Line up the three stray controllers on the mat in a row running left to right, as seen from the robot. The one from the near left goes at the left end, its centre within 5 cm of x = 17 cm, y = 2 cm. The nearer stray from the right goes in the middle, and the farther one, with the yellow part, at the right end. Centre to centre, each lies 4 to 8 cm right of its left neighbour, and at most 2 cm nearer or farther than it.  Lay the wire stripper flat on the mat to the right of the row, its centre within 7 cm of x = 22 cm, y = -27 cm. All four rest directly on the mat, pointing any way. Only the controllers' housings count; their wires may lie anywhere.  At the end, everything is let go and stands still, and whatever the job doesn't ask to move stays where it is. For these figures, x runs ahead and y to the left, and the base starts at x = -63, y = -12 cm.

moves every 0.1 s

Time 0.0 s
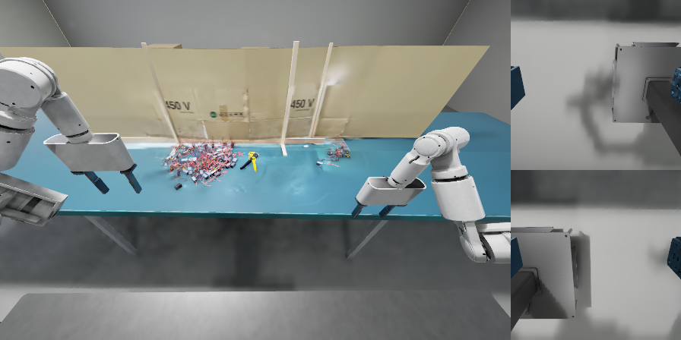C543 R606644342500600505600500500094e636606296 L396606341500600498600500501094e359571310 E500543

B505499506
R499499502 L498501498 B510498507
R499499502 L498501498 B515497509
L499501499 B518497510
B518496511
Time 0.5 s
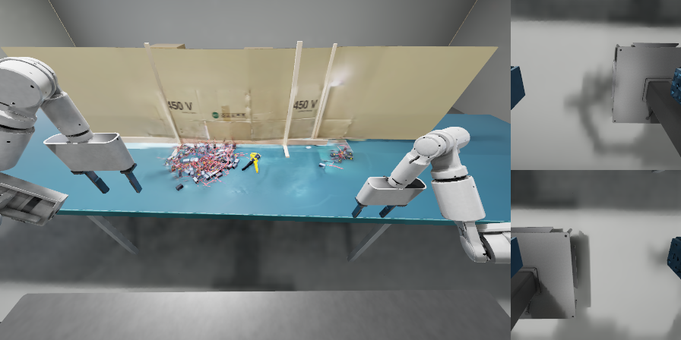C543 R608645341500600505600500501094e638606295 L398606338500600498600500502094e362571307 E500543

B518496511
B518496511
B518496511
B519496511
B519496511
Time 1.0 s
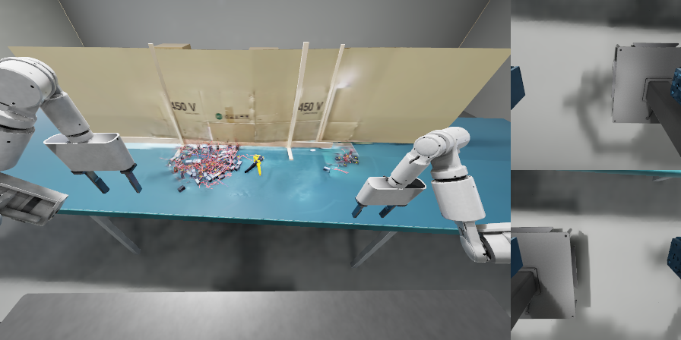C543 R605644339500600505600500501094e636605293 L396605335500600498600500502094e359570304 E500543

B519496511
B518496511
B518496511
B518497511
B518497511
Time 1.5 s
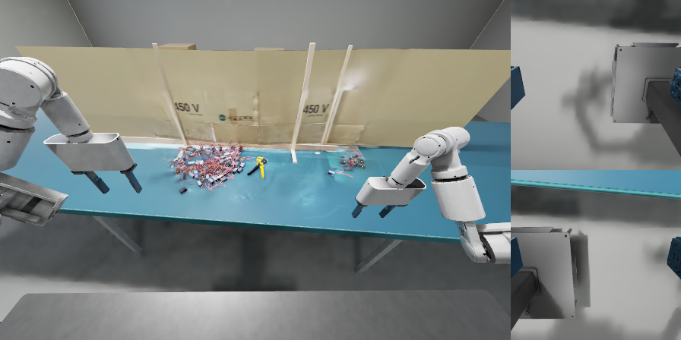C543 R601645342500600505600500500094e632607296 L392607340500600498600500502094e355572309 E500543

B518496511
B518496511
B519496511
B519496511
B519496511
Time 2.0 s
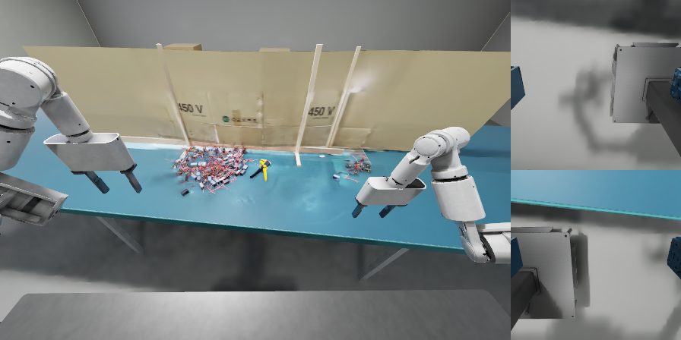C543 R605643339500600505600500500094e636604292 L396604336500600498600500502094e359569306 E500543

B518496511
B518496511
B518496511
B518496511
B518496511
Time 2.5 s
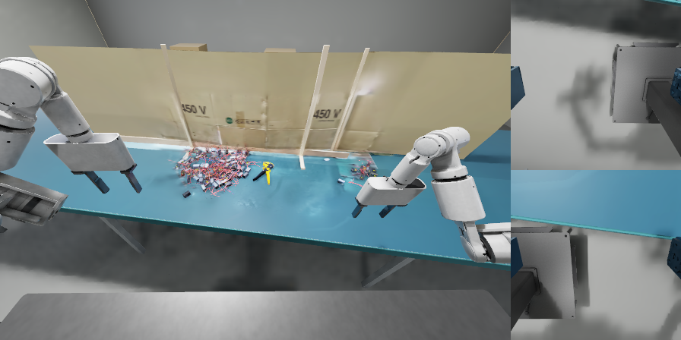C543 R606642338500600505600500499094e636604291 L396604337500600498600500501094e359569307 E500543

B518496511
B518496511
B519496510
B519496511
B519496511
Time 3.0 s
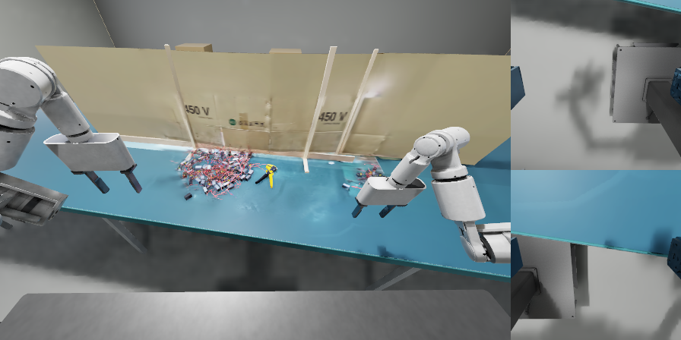C543 R606647345500600505600500501094e637608299 L396608343500600498600500502094e360573312 E500543

B518496511
B518496511
B518496511
B518496511
B518496511
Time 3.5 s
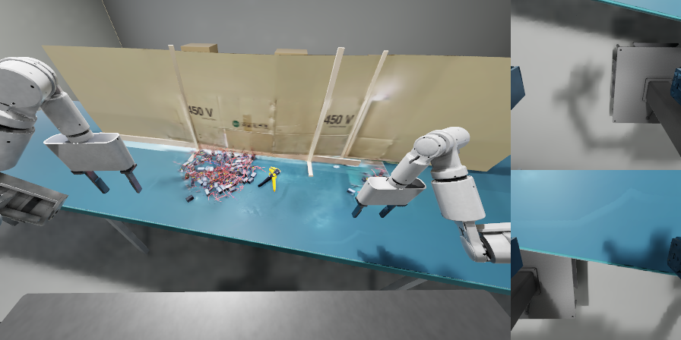C542 R606643341500600505600500500094e636605295 L396605340500600498600500501094e359570309 E500543

B518496511
B518496511
B519496511
B519496510
B519496510
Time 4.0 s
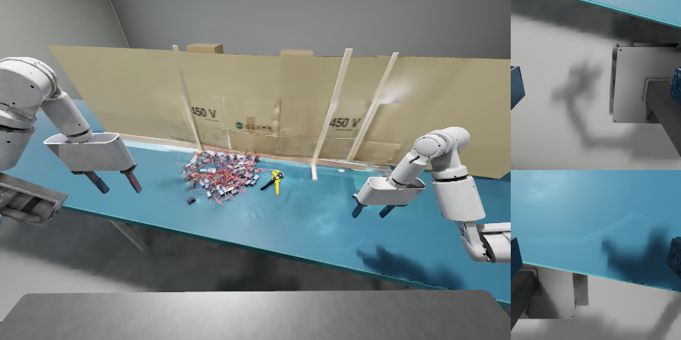C543 R605641341500600505600500500094e635603294 L396603340500600498600500501094e359568310 E500543

B518496511
B518497511
B518497511
B518497511
B519497511
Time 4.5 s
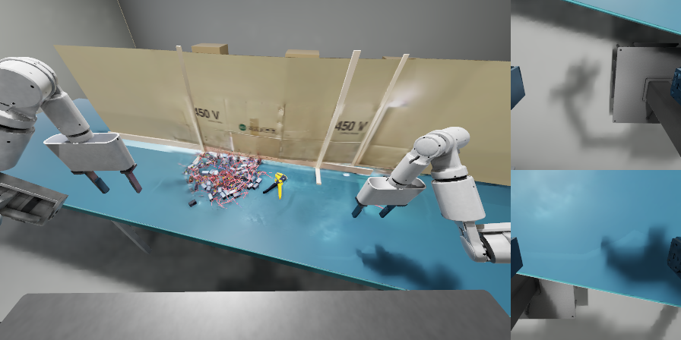C543 R605642343500600505600500501094e636603297 L396603339500600498600500503094e359568308 E500543

B519497511
B519497511
B519497511
B518498511
B518498511
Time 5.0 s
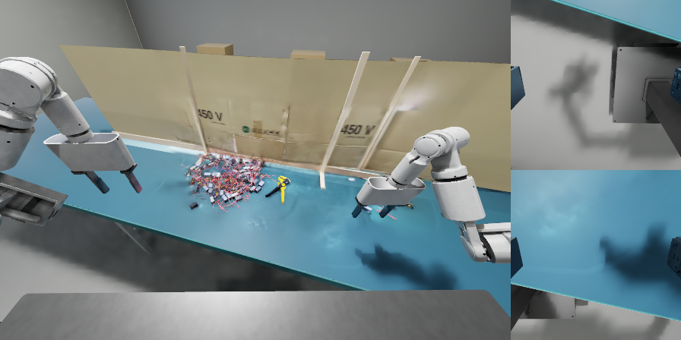C543 R605643343500600505600500500094e635605297 L395605340500600498600500502094e359570310 E500543

B518498511
B518497511
B519497511
B519497511
B519498511
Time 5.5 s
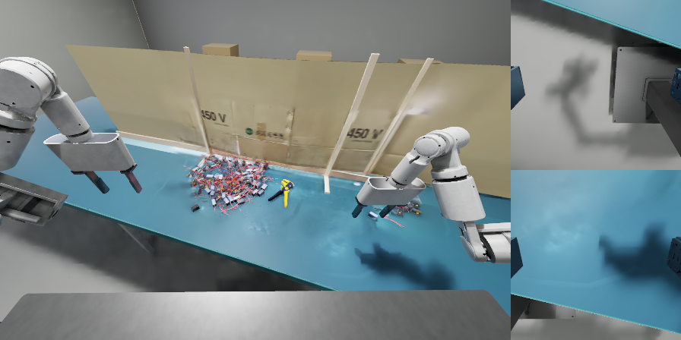C543 R607645343500600505600500501094e638606297 L397606339500600498600500502094e361571309 E500543

B519498511
B519498511
B518497511
B518497511
B518497511
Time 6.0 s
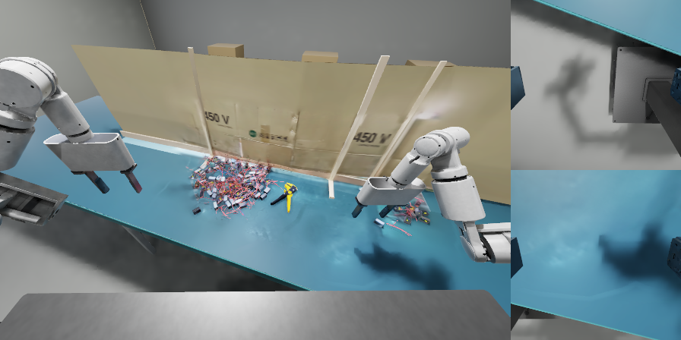C542 R608639342500600505600500500094e638601296 L399601341500600498600500501094e362566311 E500543

B519498510
B519498511
B519498511
B519497511
B519497511
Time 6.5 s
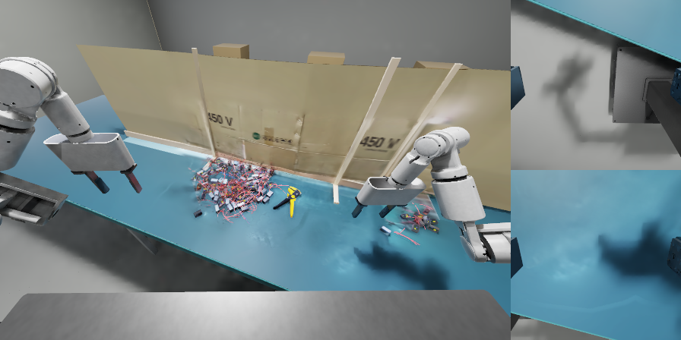C543 R606647341500600505600500500094e636608295 L396608339500600498600500502094e360573308 E500543

B519497511
B519497511
B518498511
B518498511
B518498511
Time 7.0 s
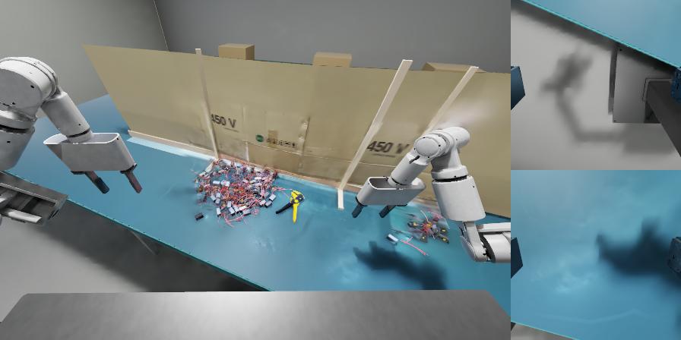C542 R608639343500600505600500501094e639600297 L399600341500600498600500502094e362565310 E500543

B519497511
B519497511
B519497511
B519497511
B519497511
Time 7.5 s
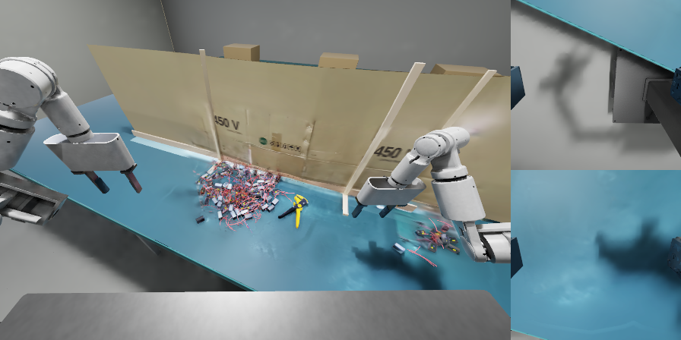C543 R605642341500600505600500500094e635604295 L395604339500600498600500502094e359568308 E500543

B519498511
B514498508
B509499504
hold
hold
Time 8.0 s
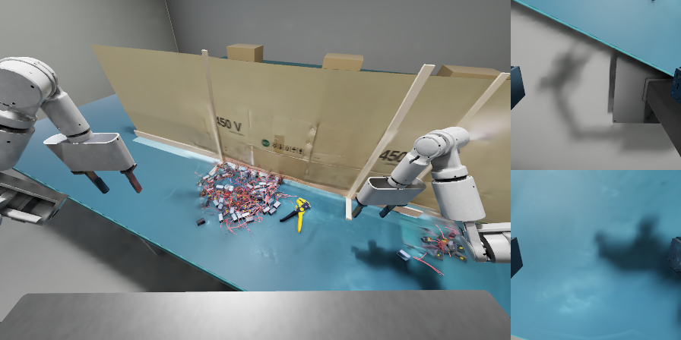C542 R605642343500600505600500501094e635604297 L395604340500600498600500502094e358569308 E500543

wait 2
R493505504500503500500 L505510502501504499500
R486510509500506500500 L510520505503508498500
R478514514501510500500 L516533509504512497492e491514492
R473518518501512501500e483501508 L521543511505516497492e491519490
R467522522500514501493e477501509 L523549512507518497491
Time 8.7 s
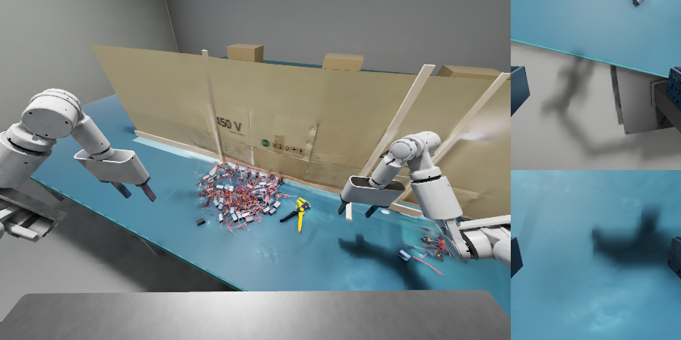C542 R594650350500600505599500483093e626606299 L403620344505600505598496479086e357577305 E500543

R464524525501516500493 L526553514507519496493
R461525525501517500493 L526555514506520496491
R461526525501517501495 L526555513507520496492
R460526526501517501495 L527555513507519495490
R461525526501517500500 L527555513506520496493
